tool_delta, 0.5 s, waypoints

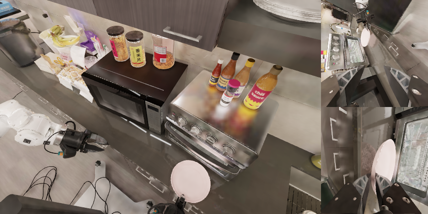R 95 792 93, 42 61 67, 29 -79 54, 7. L -258 632 265, 79 61 -1, -60 78 -17, 49. Camera 847, -1 79 61, 100 1 0

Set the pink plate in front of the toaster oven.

R458483517501498501493 L500500500500500500501
